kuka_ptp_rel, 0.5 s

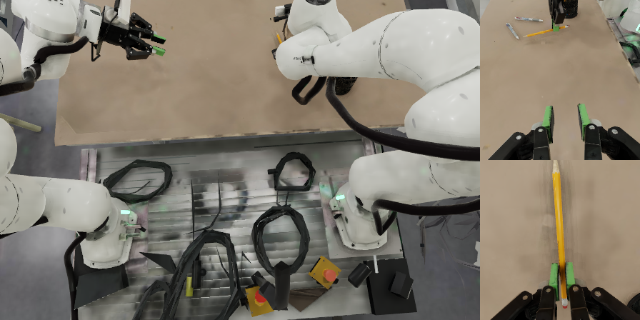R joints -2 -8 28 -147 3 148 13, 437 -209 46, 13 3 -99, 21 -98 0, 6. L joints -9 -10 2 -140 -64 114 123, 434 172 166, -4 -83 -56, -100 4 0, 29. Camera -153 -11 971, 28 -2 -96, -7 -100 0

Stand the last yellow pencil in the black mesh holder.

R: PTP_REL {A1 0.16, A2 -2.39, A3 -1.88, A4 3.26, A5 0.23, A6 -10.76, A7 -4.85}
R: GRIP(0.1)
L: GRIP(28.2)
